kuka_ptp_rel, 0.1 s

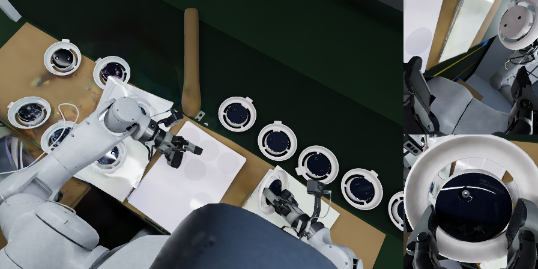R joints -90 -58 78 -112 -13 -1 53, 361 -77 182, 37 81 -46, 31 -57 -76, 87. L joints 89 -45 -84 -101 -22 24 -69, 319 190 186, 11 -85 -52, 42 -44 80, 96. Camera 163 51 1064, 26 16 -95, 53 -85 0

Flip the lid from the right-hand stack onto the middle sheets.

R: PTP_REL {A1 -0.38, A2 -0.67, A3 -0.14, A4 0.22, A5 0.29, A6 -0.59, A7 -0.52}
R: GRIP(49.9)
L: PTP_REL {A1 -1.10, A2 -0.78, A3 0.77, A4 0.96, A5 -0.31, A6 0.09, A7 -0.45}
L: GRIP(96.7)
